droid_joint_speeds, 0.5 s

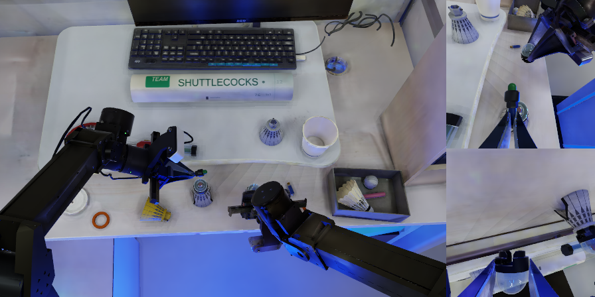R joints 43 83 39 -1 16 -144, 305 -74 75, 65 26 -72, -10 96 25, 32. L joints -13 105 74 -40 55 61, 338 69 115, -6 -85 -53, -99 -4 16, 7. Camera 14 5 909, 43 -2 -90, -5 -100 -1

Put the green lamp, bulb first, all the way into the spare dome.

[-0.34, 0.38, 0.75, -0.47, -1.19, 1.13, 1.00, -0.02, -0.08, 0.10, -0.15, -0.24, 0.30, 1.00]
